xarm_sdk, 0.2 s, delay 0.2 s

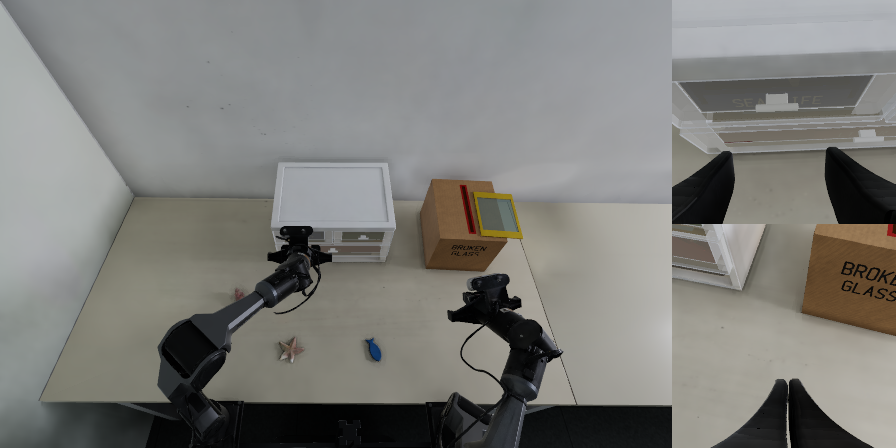R 241 -313 260, 68 15 -71, 21 -98 -1, 0. L 405 96 197, 70 2 -71, 1 -100 -1, 51. Camera -100 12 1055, 57 -1 -82, 1 -100 2
right.set_servo_cartesian([241.0, -313.3, 260.0, -179.2, -44.4, 11.7])
right.set_gripper_position(0)
left.set_servo_cartesian([404.6, 95.6, 197.2, -178.8, -44.8, -0.1])
left.set_gripper_position(441)

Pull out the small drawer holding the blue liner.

right.set_servo_cartesian([241.0, -313.1, 260.0, -179.2, -44.4, 11.7])
left.set_servo_cartesian([426.4, 97.5, 190.0, -178.7, -44.7, 0.3])
left.set_gripper_position(451)
